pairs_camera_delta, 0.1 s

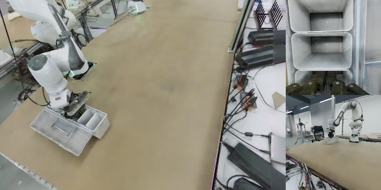R -325 112 827, 12 63 76, -48 71 -52, 2. Camera 728, -13 -64 -76

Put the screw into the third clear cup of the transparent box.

position x=+1 y=+3 z=+9 rotation rx=-0.2 ry=+0.1 rz=-0.1 grip=-2
